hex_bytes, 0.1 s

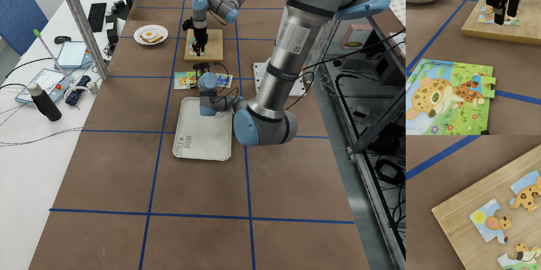R -25 931 1295, 0 100 1, 53 0 85, 48. L -29 965 1041, -16 72 68, 98 1 22, 0. Camera 984, -1 81 59, 100 1 0

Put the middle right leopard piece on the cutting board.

71F7128087FF7FF9EC732800800800800800800FFF
